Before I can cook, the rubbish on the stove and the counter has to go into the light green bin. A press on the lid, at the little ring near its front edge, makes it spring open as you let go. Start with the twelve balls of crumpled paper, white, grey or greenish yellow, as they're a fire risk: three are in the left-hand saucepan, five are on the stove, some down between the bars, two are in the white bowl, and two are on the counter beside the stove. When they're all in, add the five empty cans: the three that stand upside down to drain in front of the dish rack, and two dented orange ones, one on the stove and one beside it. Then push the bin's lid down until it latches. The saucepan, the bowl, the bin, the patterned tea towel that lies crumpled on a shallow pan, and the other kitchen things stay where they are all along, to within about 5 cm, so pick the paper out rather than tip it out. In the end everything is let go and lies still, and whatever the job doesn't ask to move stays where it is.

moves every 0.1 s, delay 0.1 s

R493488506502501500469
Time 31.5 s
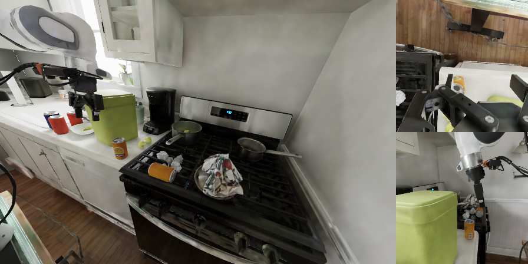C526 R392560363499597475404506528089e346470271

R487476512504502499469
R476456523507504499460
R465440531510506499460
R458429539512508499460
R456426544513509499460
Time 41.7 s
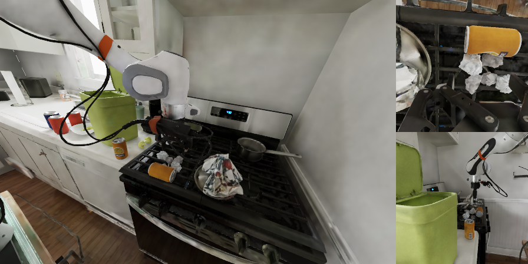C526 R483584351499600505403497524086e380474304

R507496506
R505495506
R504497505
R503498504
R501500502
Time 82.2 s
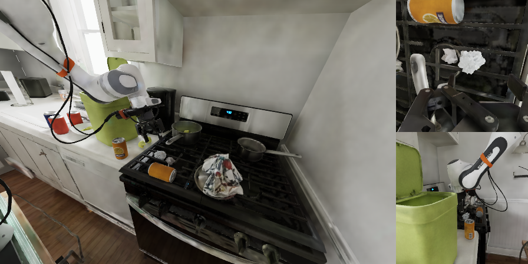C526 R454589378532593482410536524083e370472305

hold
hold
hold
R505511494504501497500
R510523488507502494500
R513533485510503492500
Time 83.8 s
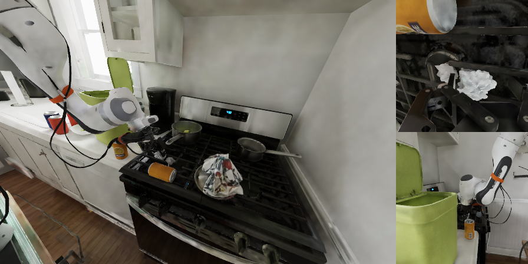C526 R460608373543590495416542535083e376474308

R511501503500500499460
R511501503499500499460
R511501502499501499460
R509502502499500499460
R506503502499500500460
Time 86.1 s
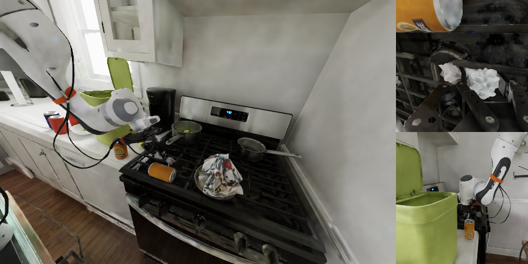C526 R462607373544590495417543535051e375474307

R458433518502501504490
R446420521503501506490
R437414521503500507490
R433416517502500508490
R432421514502500509490
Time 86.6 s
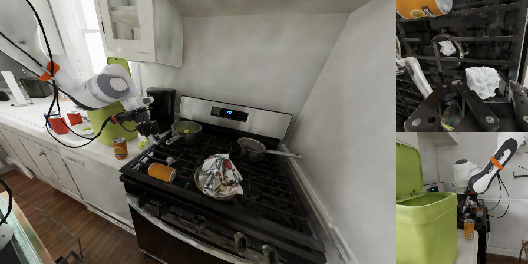C526 R449581384541591498417538540051e364470297

R433425515502500510490
R434428516502500511490
R434430518502499512490
R434431520503499512490
R433434521503499512490
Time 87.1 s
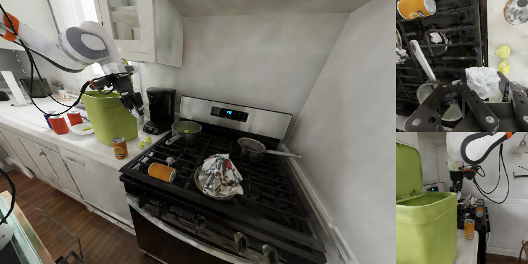C526 R428553393533594501416529545051e354468286

R432437522502499512490
R430446524502499511490
R428453526502500511490
R427470527501501511490
R426483529501502511490
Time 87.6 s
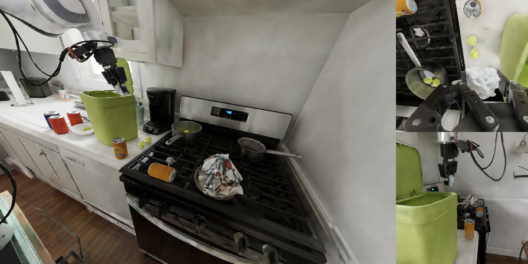C526 R405532403525597506414520546051e352468285

R429503529500502511490
R431519528500502510490
R437539524500502510490
R442553522500501510490
R453567520500501512490
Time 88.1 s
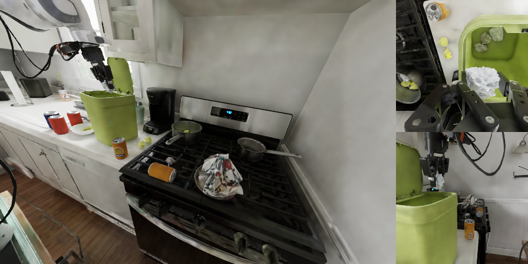C526 R384538415518598508414512549051e353468291

R462576516499501513490
R473576511499501512490
R479573508498500511490
R483558503499500509490
R486543500499500507490
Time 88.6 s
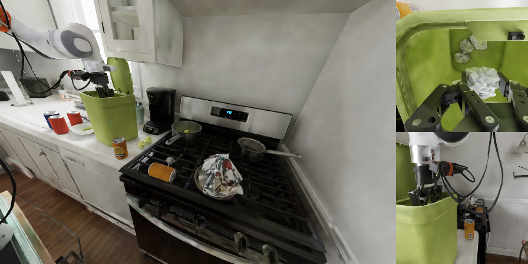C526 R377565422508599506413504550051e356469300

R488524496500500505519
R489509494500500505519
R490501493501500504519
R490499493501500504512
R490499492501500504500
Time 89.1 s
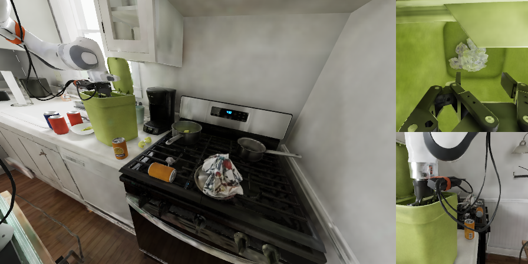C526 R376571423507600505413503550070e357470305

R490499492501500504500
R492499492
R495498492
R497498494
R498499496
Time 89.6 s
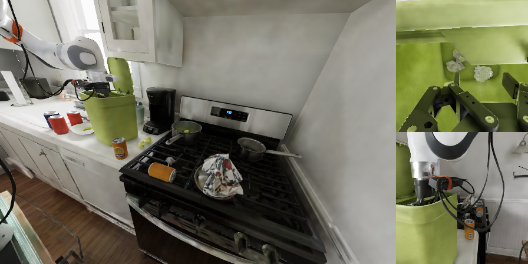C526 R374571421503600506414500551070e356470303

hold
hold
R500501502
R500501502
R500501502
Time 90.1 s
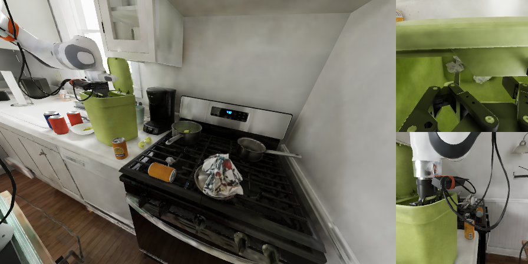C526 R374571420503600506413500550070e356470302

R500501502
R500501502
R500501502
R500501502
R500501502
R500501502
R500500502
R500500502
R500499502
R500499502
R500499502
R500499502
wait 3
